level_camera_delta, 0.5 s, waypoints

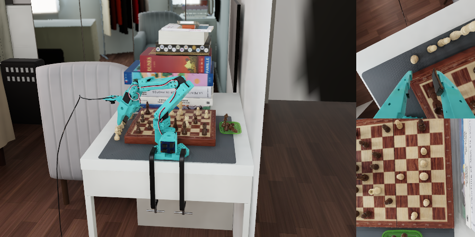R -178 429 1155, -42 87 26, 51 -1 86, 21. Camera 492, 0 34 94, 100 1 0

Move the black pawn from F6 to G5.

R605487551468543460501
